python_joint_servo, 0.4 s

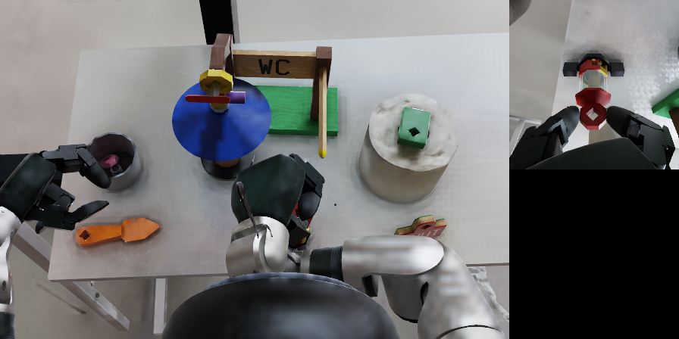R joints -59 -7 93 12 -112 73 93, 281 -22 96, 15 -47 -87, 94 35 -3, 28, tips -14 68 131, -15 104 129, -50 44 61. L joints -6 42 11 10 -5 4 -34, 291 218 119, 2 -96 -27, 100 2 0, 19, tips 26 72 120, 29 98 125, 53 42 46. Camera -8 5 766, 46 3 -89, 1 -100 -3
right.servo_j([-1.037, -0.121, 1.620, 0.207, -1.953, 1.271, 1.615])
right.gripper.move(0.028)
right.move_thumb(-0.014, 0.068, 0.131)
right.move_index(-0.015, 0.104, 0.129)
right.move_middle(-0.050, 0.044, 0.061)
left.servo_j([-0.106, 0.729, 0.183, 0.176, -0.085, 0.066, -0.586])
left.gripper.move(0.019)
left.move_thumb(0.026, 0.072, 0.120)
left.move_index(0.029, 0.098, 0.125)
left.move_middle(0.053, 0.042, 0.046)

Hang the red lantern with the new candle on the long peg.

right.servo_j([-1.116, -0.224, 1.755, 0.042, -1.913, 1.335, 1.540])
right.gripper.move(0.000)
right.move_index(-0.015, 0.105, 0.129)
left.gripper.move(0.025)
left.move_thumb(0.025, 0.073, 0.120)
